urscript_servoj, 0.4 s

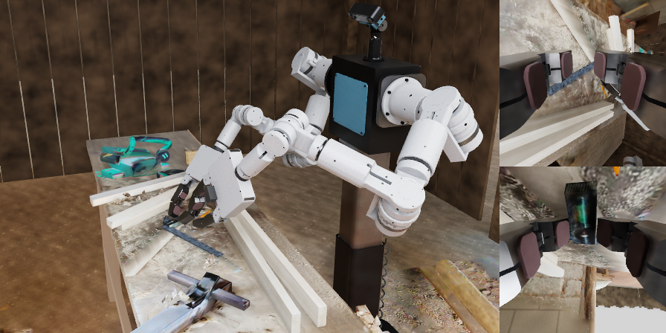R joints 124 -115 -91 -90 166 -85 -18, 657 -171 20, 62 20 -76, -33 95 -2, 38. L joints -141 -59 137 -96 -75 66 -55, 665 143 173, 28 -68 -68, 2 -71 71, 41. Camera 1034 1613 878, -32 -88 -34, -94 34 0
servoj([2.1596, -2.0144, -1.5809, -1.5743, 2.8919, -1.4851, -0.3132]) # right
rq_move(160) # right
servoj([-2.4629, -1.0216, 2.3944, -1.6793, -1.3047, 1.1470, -0.9628]) # left
rq_move(153) # left

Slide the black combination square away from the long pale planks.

servoj([2.1607, -2.0154, -1.6373, -1.5285, 2.7942, -1.4417, -0.0931]) # right
rq_move(162) # right
rq_move(154) # left
